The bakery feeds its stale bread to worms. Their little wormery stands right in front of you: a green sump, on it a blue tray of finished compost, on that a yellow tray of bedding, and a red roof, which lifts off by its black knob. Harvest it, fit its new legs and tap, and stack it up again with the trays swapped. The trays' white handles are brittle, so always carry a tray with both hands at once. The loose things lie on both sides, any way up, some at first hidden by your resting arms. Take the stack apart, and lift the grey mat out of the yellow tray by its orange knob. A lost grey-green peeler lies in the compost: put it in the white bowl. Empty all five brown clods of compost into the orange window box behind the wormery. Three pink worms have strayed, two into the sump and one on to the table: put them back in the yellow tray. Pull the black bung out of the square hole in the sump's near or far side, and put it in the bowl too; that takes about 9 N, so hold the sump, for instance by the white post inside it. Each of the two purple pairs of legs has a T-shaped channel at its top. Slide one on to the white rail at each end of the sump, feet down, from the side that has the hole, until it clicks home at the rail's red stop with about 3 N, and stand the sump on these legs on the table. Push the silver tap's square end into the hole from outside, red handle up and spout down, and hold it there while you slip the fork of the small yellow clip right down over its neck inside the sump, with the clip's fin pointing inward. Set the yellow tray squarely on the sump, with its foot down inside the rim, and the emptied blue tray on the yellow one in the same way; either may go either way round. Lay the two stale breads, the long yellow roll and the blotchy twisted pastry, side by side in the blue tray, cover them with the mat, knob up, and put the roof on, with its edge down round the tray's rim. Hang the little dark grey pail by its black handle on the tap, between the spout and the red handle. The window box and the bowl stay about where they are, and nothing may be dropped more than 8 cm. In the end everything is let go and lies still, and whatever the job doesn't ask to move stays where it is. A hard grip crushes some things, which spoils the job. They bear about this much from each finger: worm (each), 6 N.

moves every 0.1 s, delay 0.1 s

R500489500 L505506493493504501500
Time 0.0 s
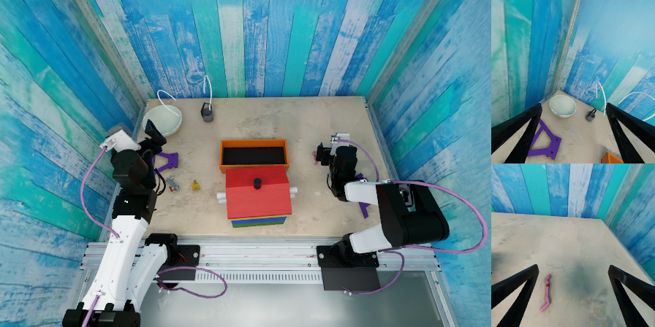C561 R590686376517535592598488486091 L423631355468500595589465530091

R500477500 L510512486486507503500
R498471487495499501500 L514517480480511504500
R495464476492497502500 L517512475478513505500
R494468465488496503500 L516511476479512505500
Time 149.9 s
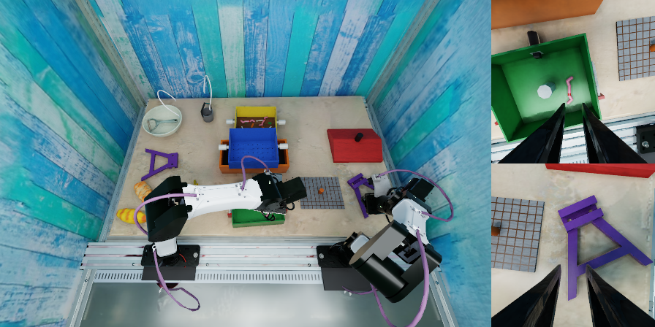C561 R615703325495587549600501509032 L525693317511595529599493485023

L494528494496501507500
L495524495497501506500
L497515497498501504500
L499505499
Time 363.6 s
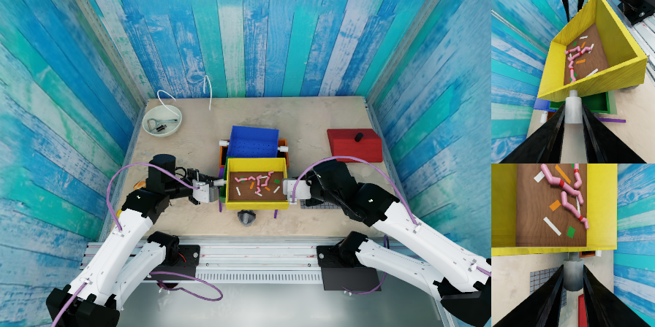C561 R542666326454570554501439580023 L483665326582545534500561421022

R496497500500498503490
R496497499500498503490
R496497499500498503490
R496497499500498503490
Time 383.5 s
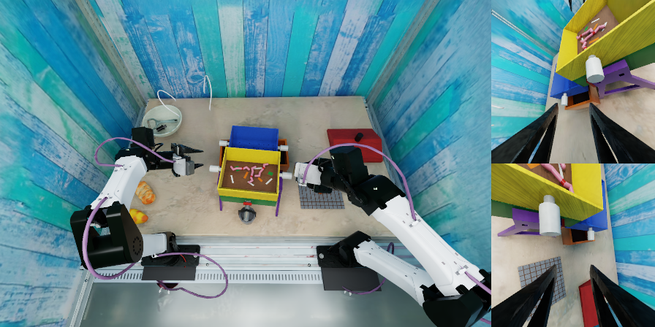C561 R553667340460573555516446583043 L467665353587541527493565425044

R498499522491492501500 L499512522480496509500
R496497524491492502500 L499516523478495512500
R498497523492494501500 L499515520481495511500
R495504524490495501500 L498520521481494514500
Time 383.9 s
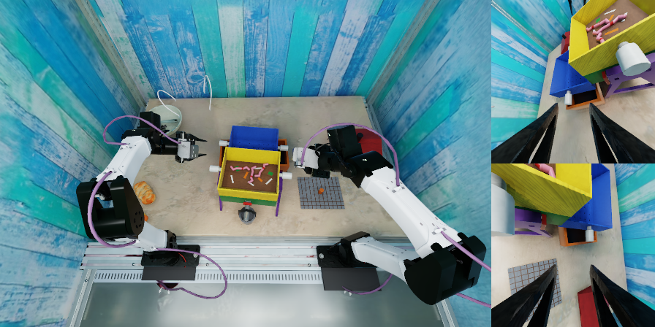C561 R552669351458578546514455588043 L469666363585547522491555417044

R493507523489495502500 L498522520480493517500
R493505523490496502500 L499519521482493517500
R493507524489497501500 L498522521482492518500
R493506520489497501500 L495523516482492518500
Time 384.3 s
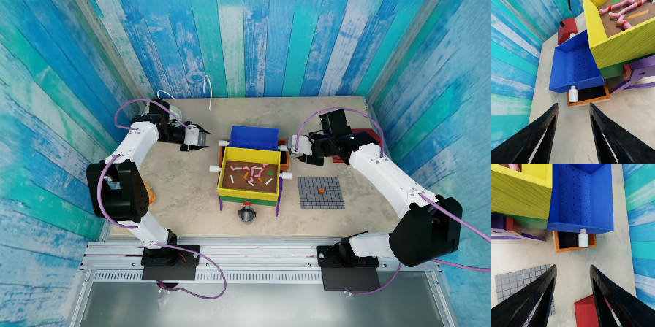C561 R549672360456581538513463592043 L471669371580557520490545411044

R493505520489497502500 L494522516483492517500
R496506513490497501500 L493520511485494516500
R497508506491498501500 L495521505487495514500
R498508502492498501500 L497520501489496512500
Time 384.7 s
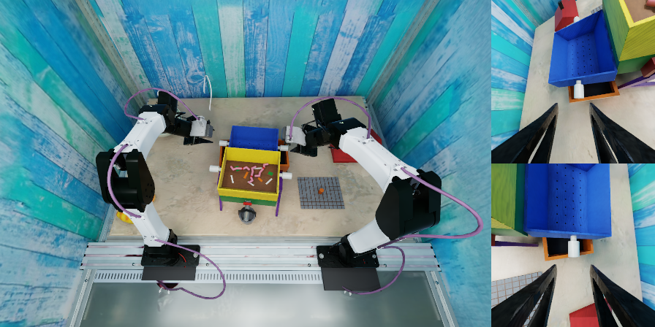C561 R545675368455583533512469594043 L472672378573566518490536407044

R498508500493498501500 L498520498490496510500
R498506500494498501500 L496517498491497509500
R498504499495498501500 L496516500493497508500
R497503499496499501500 L496516500495498508500
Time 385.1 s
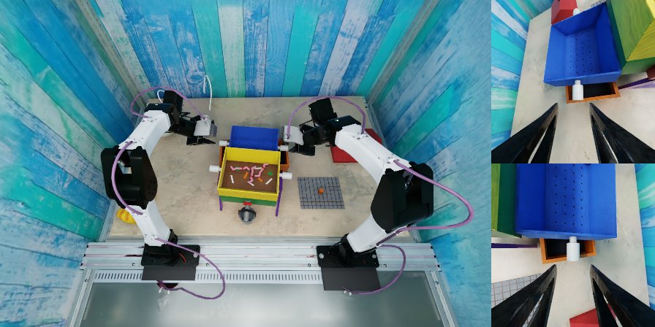C561 R545678369455584530512472595043 L474675378571568515490531405044

R496504500497499501500 L498515500496498507500
R496505501497499501500 L499516500496499507500
R496505501497499501500 L498517500496498507500
R496503500 L496517501497498507500
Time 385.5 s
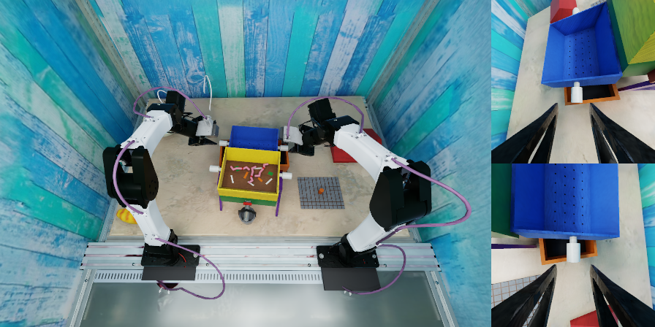C561 R544680370455584529512473596043 L476676377571569514490529405044

R497501500 L494516501497498507500
R497500499 L492516500497498507500
R497499499 L492516499496499507500
R497500499 L492516499496499507500
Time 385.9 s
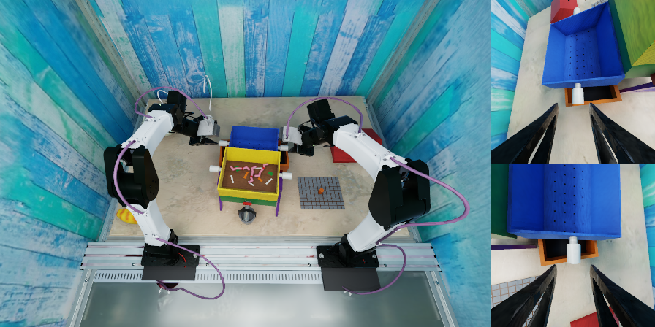C561 R544680370455585529512473596043 L476676378571569515491530405044

R498499499 L493514498497499507500
R498498499 L495509498498499505500
R499498498 L497503498499500503500
R500500497 L499501497
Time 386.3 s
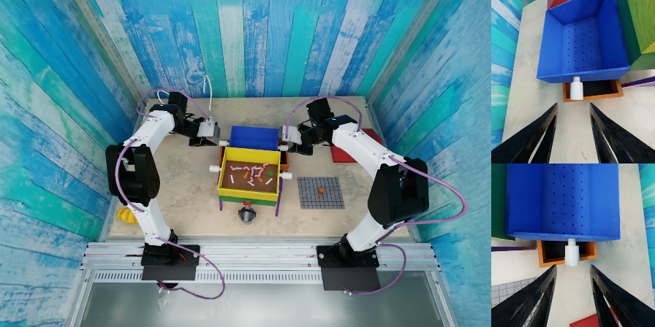C561 R543679371454584529512473596043 L474680379567573515491528404044

R501502495 L500500497
R502503496 L501500497
R502502497 L501500497
R501501498 L501499497
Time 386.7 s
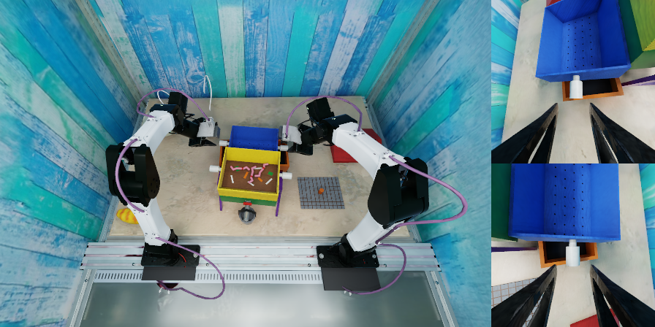C561 R543680370454584528512475596043 L474680378566574514491527404044

L500499498
hold
hold
hold
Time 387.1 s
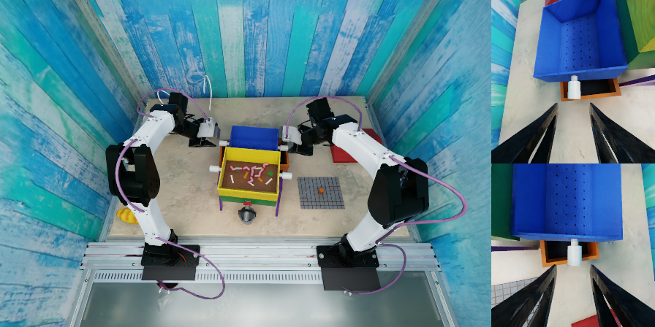C561 R544680369454585527512476596043 L474680378566574513490526404044

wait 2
R497507503 L507504502
R495512504 L512508502
R493516506502500500500 L516511503
R493515507 L514513504
R494514507503501501500 L510513508
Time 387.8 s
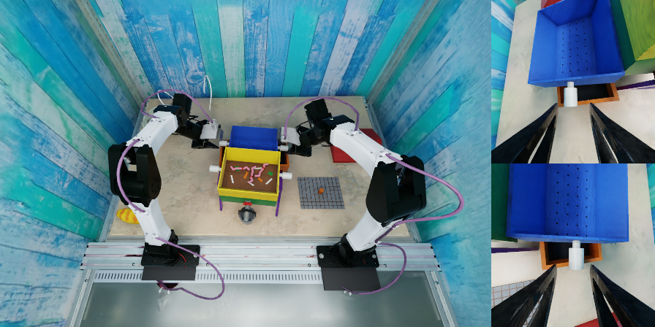C561 R542683370454585526510476597043 L478682376567574510487525404044

R495513507503502500500 L507511510502498499500
R495513507 L506511510503498499500
R495512507 L506510510503498499500
R497511507 L506509509502497499500
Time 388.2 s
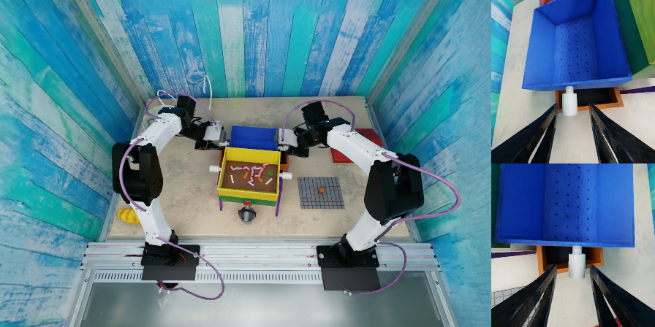C561 R540685370453584526510475596043 L480684376567574510487525404044

R499511506502503500500 L506508509502497499500
R499511506502503500500 L506508509502498499500
R499510505 L504507508
R499509505 L503506508
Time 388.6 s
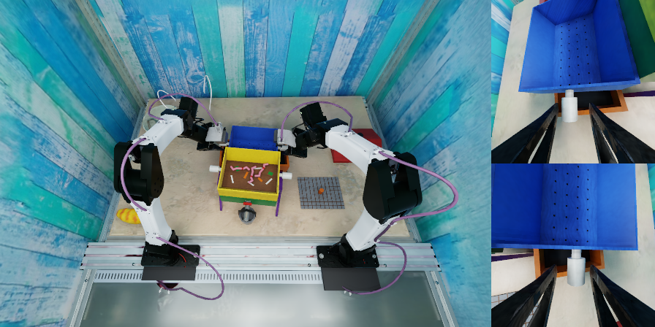C561 R540686371453584527510475596043 L481686377567573511487525404044

R500508504 L502504507502497500500
R501507503 L502503507502497500500
R501507503 L502503507
R501507503 L501502507
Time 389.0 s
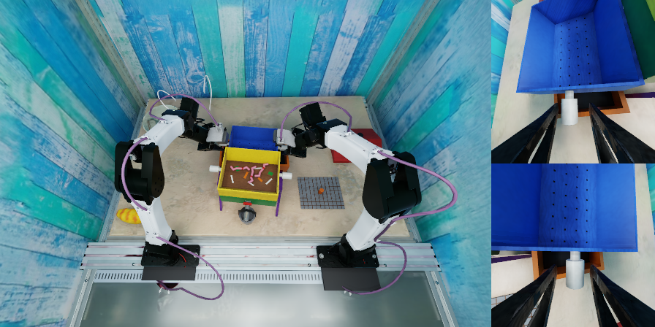C561 R539687371453584527510475596043 L482686377567573511488526404044

R501506503 L500502506
R501503503 L500502504
R501501502 L500501503
hold
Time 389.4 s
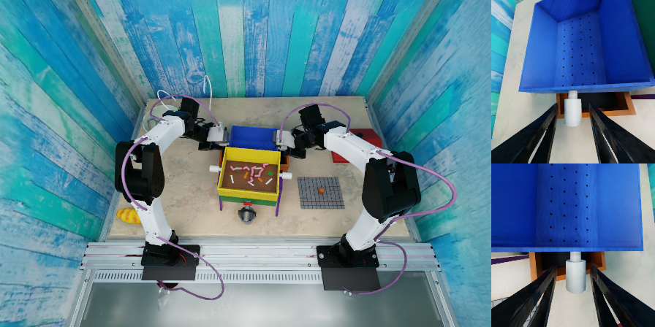C561 R539688372454584529512474596043 L482687379567573513490527404044

hold
hold
R500500499499499500460 L500500499500501500460
R500500499499499500460 L500500499500501500460
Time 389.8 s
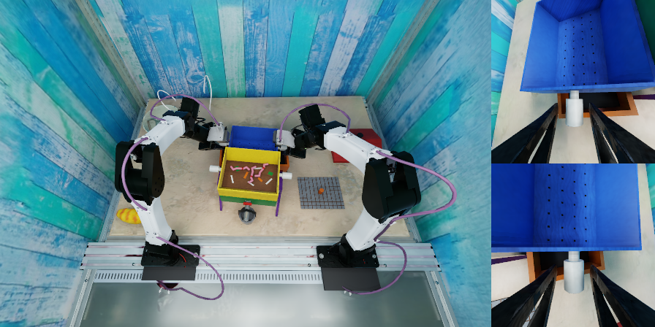C561 R540688372454584529512473596023 L482687379567573514490527404023

R500500499500499500478 L500500499500501500478
R500500499499499500478 L500500499500501500479
R500500499499499500478 L500500499500501500479
L500500499500501500479
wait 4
R500498500 L500498501
R500496501 L500495502
R500492502 L500491504
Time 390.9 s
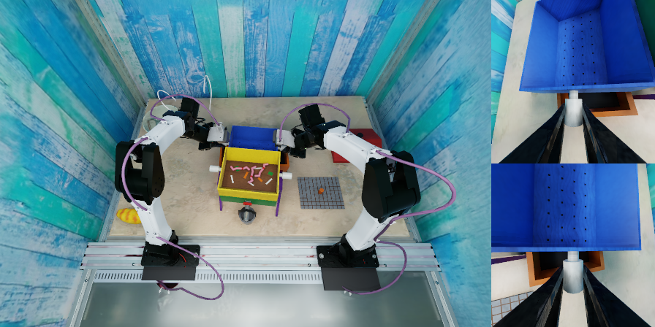C561 R539688373454584529512474596023 L482687379567573514490527404022

R500488504 L501487506
R500476511 L500475513
R500465517 L500464519
R500451517 L500449519
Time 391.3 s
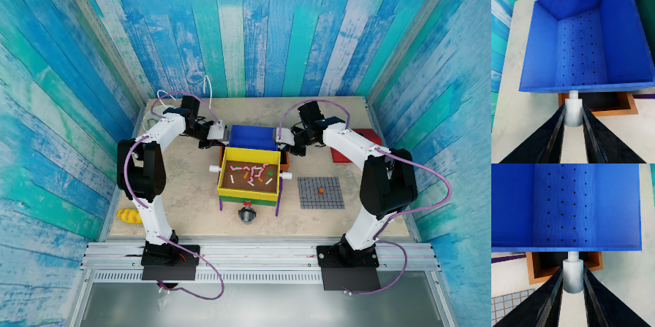C561 R540685375455585526512476596023 L482684382566574512489525404022

R500444512503500501490 L500443513
R500442503 L500441504
R500444498 L499442499
R500446494 L499444494
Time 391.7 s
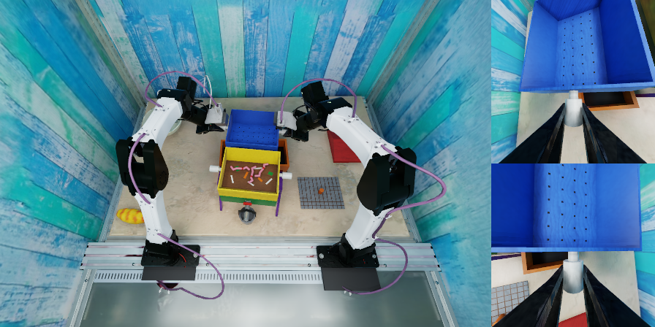C561 R540668381455584530512472595023 L482667387567573515489529405022

R500447492 L499446492
R500448485 L499447485497500499490
R500449479 L499448479497500499490
R499457466497499502490 L498456466496500499490
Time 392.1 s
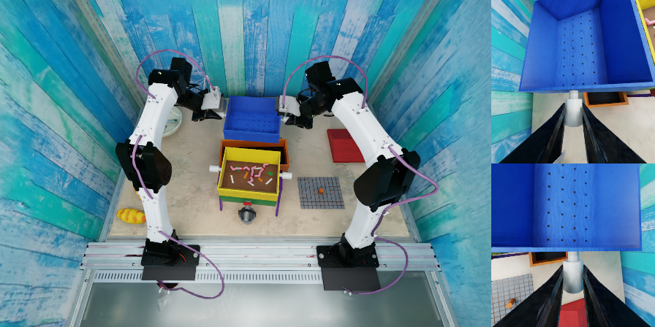C561 R540652380455584531512471595023 L482651387567573515489530405022

R498463456497500502490 L497462457497500499490
R497473448497500501490 L496472449497500499490
R496471441 L496469442
R497472452504500502490 L497469452504499499490
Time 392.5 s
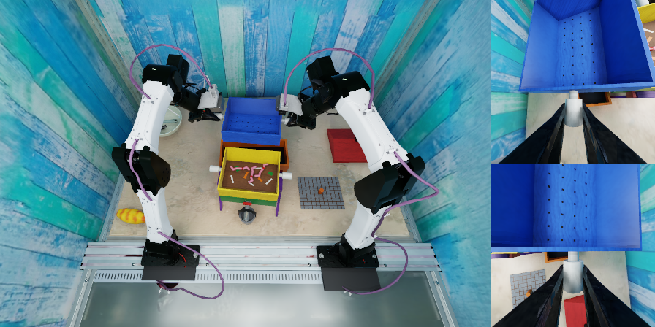C561 R538648369455586524512479597023 L480648376566574509489522403022

R499476455506500502490 L498473456506500499490
R500483458506500501490 L500481458506500498490
R500487467506501501490 L500486467505500498490
R499486467508500501490 L499485467508500498490
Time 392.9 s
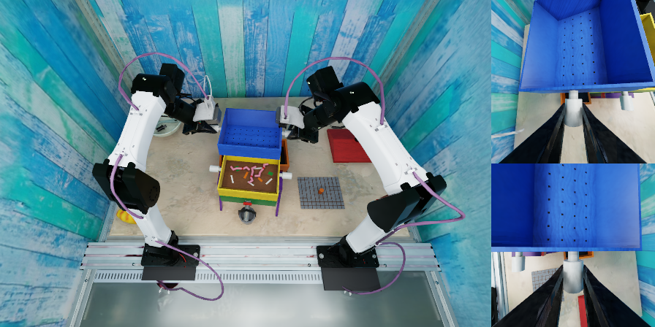C561 R537646355455587521512483598023 L479646361566575507489518402022

R499486465510500501490 L499484465509500498490
R499488470509500501490 L500486469508499498490
R499489469509500501490 L500487468509499498490
R500492471510500501490 L500490470509499498490
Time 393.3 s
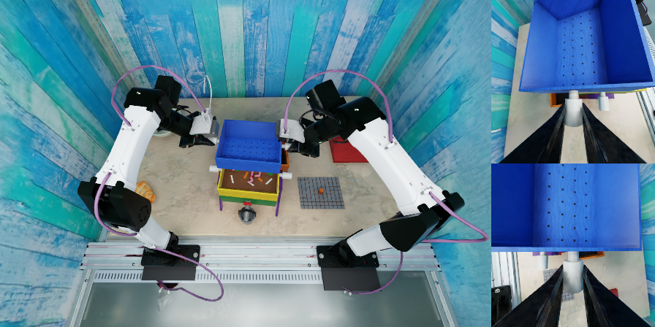C561 R537646344455587522512481598023 L479646351566575507489520403022

R499496473508500502490 L500493472508500499490
R500498478509501502490 L501495478508500499490
R500500486509500502490 L501497485509499498490
R500502489509500502490 L501501487508499498490
